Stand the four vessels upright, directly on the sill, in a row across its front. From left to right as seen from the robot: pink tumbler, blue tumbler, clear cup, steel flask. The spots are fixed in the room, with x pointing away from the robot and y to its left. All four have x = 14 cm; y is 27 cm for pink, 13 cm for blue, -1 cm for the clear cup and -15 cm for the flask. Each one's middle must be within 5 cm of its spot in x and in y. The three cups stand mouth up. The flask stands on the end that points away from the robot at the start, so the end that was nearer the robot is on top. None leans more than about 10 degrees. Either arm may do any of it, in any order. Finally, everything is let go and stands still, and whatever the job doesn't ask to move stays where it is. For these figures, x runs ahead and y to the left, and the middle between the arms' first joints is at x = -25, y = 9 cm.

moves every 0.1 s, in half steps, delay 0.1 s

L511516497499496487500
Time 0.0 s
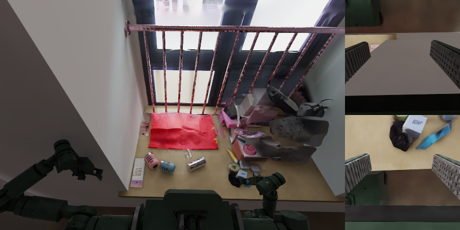C547 R625766346501596528600501493086e628752300 L386727340503600499400503504086e333662291

L520532495499494476500
L521536493499492473500
L524536493498492472500
L541556491497488462500
L554574487495484452500
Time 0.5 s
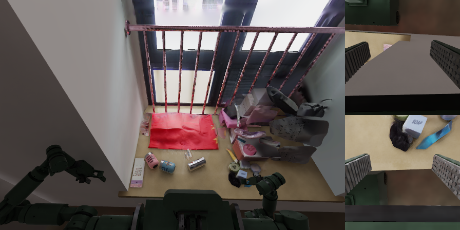C547 R625766346501596528600501493086e628752300 L394738338530595499405530495086e332684282

L567584483496480446500
L580592482494476445500
L585592482493476449500
L588590482491476453500
L588586485491478459500e548556420
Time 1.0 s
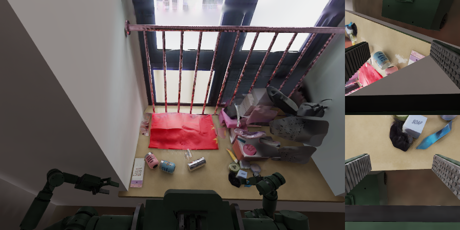C547 R625766346501596528600501493086e628752300 L415762335572570506434571475086e341717261

L591584491491476464500e548546432
L593582494491476470500
L598576501491476473500
L599572511491474479500
L600570518492474483500
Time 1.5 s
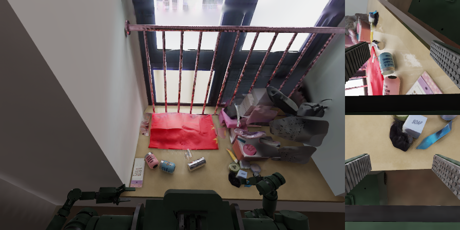C547 R625766346501596528600501493086e628752300 L442784336585549521463582457086e356732246

L597562526492474489500
L593554536490474493500
L578540538492476497500
L564530541494478500500
L556524544496482504500
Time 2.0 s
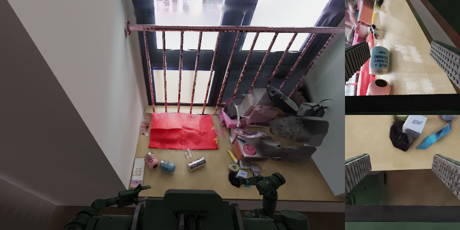C547 R625766346501596528600501493086e628752300 L464798346580547538480580444086e375745242

L547518543494482506500
L540510550496482507500
L537510556496482510500
L531504564497482511500
L527500568495482513500
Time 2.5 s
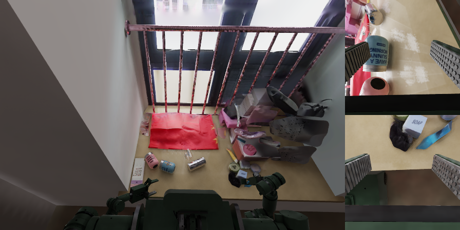C547 R625766346501596528600501493086e628752300 L474802360568556548482576437086e401754247

L518494577495480515500
L512488588495480518500
L496478603491480522500
L482470617490482527500
L479470606488490522500
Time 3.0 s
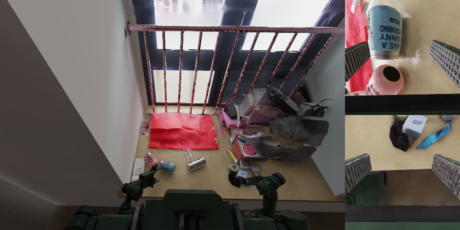C547 R625766346501596528600501493086e628752300 L474800385544573553479565427086e426758266

L475474587485498517500
L480486560486504508500e490490614
L491496539486506503500e483488589
L495504521487506501500
L500504514492504500500
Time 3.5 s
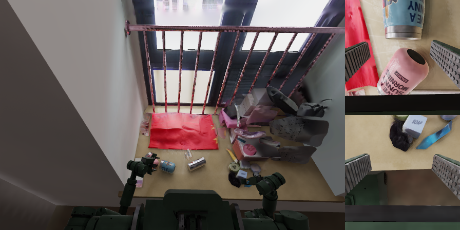C547 R625766346501596528600501493086e628752300 L471799398539583540472552419086e429756294

L501504507
hold
hold
hold
L506506497
L513514493
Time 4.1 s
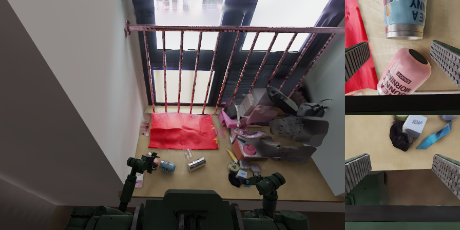C547 R625766346501596528600501493086e628752300 L472799399540583539471551419086e429755297

L524534499500502500500
L531550506
L525548512
L522544515
L515532513
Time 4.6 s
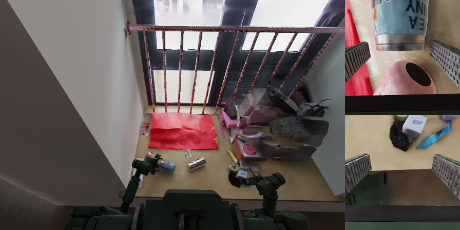C547 R625766346501596528600501493086e628752300 L478811401540583538471551419086e430755296

L511524509
L507516507
L504508504
L501504501500500500460
L500502500500500500460
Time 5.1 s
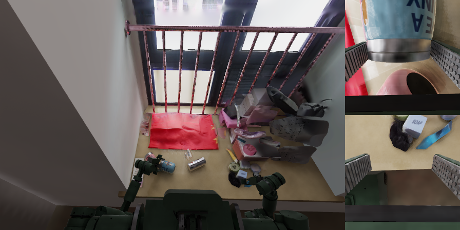C547 R625766346501596528600501493086e628752300 L480814403540583538471551419079e431754298

L500500500500500500460
L500500500500500500460
L500500500500500500460
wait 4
L501488499
L501478499501502499490
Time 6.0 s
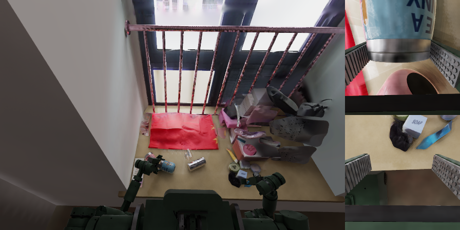C547 R625766346501596528600501493086e628752300 L480813403540583538470551419079e430755297

L516454496510510499490
L526436492517518500490
L541428483530528502490
L554424473541534502490
L557432464544534505490
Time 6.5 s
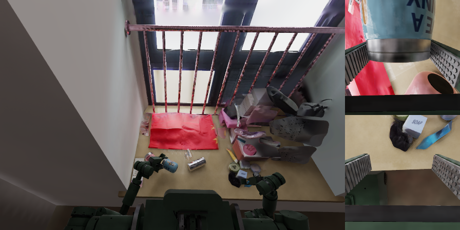C547 R625766346501596528600501493086e628752300 L489796399548574547455567441079e428757291

L559436463548534510490
L556448457548532512490
L556452455551528512490e456512437
L549460450551524515490
L544466444551524518490
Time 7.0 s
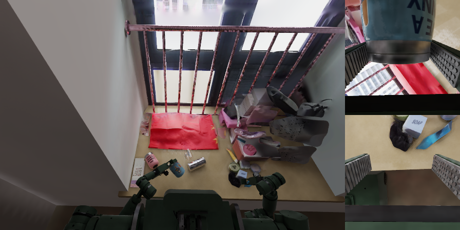C547 R625766346501596528600501493086e628752300 L504780389556553564436576494079e418760274

L530486441549522522490
L517502442548522526490
L505520453543524531490
L494532465543522533490e458492459
L492534477546522534490e468492464
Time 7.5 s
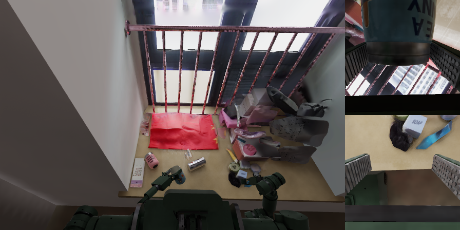C547 R625766346501596528600501493086e628752300 L508781377560536571423549540079e407760259

L490538484543522533490
L492532491536518529490
L496526496532516522490
L497520497524510516490
L499516499515506513490
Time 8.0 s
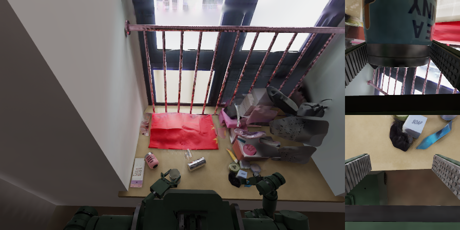C547 R625766346501596528600501493086e628752300 L506788374564527572424512564080e404758253

L500512500515506510490
L499510501515506510490e526494481
L499508499508502506490
hold
Le494502506
